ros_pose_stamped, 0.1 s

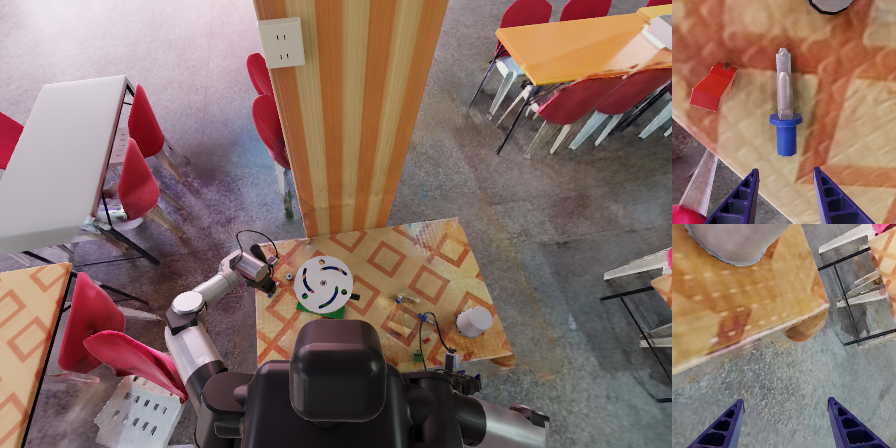R 88 -493 95, 40 -70 -59, -23 -70 67, 54. L 401 280 68, 1 -5 -100, -46 -89 4, 37. Camera 37 -32 1314, 48 2 -88, 0 -100 -2
right_pose: {position: {x: 0.0881, y: -0.4931, z: 0.0948}, orientation: {x: 0.892, y: -0.030, z: 0.237, w: 0.383}}
right_gripper: {position: 0.0536}
left_pose: {position: {x: 0.4014, y: 0.2803, z: 0.0679}, orientation: {x: 0.971, y: -0.236, z: 0.009, w: 0.023}}
left_gripper: {position: 0.0372}

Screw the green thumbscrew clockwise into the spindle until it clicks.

right_pose: {position: {x: 0.0916, y: -0.4818, z: 0.0918}, orientation: {x: 0.891, y: -0.014, z: 0.259, w: 0.373}}
right_gripper: {position: 0.0543}
left_pose: {position: {x: 0.4014, y: 0.2804, z: 0.0680}, orientation: {x: 0.972, y: -0.235, z: 0.009, w: 0.024}}
left_gripper: {position: 0.0377}
